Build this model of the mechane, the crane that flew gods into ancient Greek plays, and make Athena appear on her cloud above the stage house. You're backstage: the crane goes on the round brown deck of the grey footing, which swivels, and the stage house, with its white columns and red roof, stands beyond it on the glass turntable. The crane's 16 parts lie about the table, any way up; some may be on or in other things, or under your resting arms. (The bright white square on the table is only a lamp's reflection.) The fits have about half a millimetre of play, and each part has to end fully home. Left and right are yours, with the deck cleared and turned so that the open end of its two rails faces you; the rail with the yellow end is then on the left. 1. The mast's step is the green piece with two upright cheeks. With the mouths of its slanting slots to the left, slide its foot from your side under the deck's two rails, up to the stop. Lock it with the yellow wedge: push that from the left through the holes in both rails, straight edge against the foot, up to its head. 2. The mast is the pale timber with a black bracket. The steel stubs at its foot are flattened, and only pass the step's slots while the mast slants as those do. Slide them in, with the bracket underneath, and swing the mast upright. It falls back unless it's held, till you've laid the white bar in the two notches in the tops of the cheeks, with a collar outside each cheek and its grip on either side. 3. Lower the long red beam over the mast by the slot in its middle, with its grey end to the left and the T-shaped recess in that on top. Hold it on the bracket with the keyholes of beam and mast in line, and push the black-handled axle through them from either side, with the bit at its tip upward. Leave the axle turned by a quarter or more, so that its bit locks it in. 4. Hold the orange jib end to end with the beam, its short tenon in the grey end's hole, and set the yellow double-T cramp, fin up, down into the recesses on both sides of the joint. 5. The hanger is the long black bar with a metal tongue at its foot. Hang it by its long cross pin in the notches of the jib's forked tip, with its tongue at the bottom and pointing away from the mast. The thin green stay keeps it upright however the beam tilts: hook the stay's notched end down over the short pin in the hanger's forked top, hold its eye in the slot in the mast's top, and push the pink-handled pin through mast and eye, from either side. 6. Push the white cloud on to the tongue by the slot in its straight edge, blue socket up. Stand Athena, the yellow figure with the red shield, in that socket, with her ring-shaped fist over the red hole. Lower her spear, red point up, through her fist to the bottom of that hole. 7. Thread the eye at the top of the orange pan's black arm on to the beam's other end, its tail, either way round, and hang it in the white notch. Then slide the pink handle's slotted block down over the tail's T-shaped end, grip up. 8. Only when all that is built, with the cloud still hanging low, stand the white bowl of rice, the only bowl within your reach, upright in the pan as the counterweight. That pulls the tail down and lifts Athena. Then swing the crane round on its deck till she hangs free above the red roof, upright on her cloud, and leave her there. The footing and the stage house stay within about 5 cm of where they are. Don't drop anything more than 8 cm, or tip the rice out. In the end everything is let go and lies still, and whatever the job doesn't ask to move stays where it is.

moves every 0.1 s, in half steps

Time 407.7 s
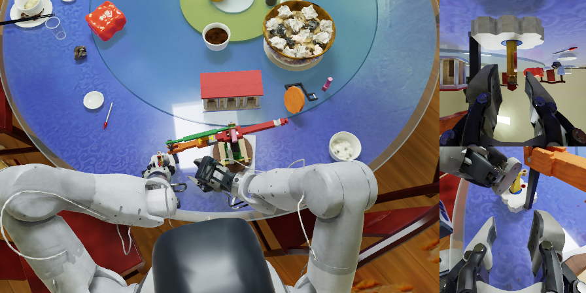C569 R476758323412531536538500592040e557664285 L451762331488572568402502482029e410655279

L491458481486502497500
L472458495472502495500e452454418
L447458519473500493500e452460416
L434464534474502496500
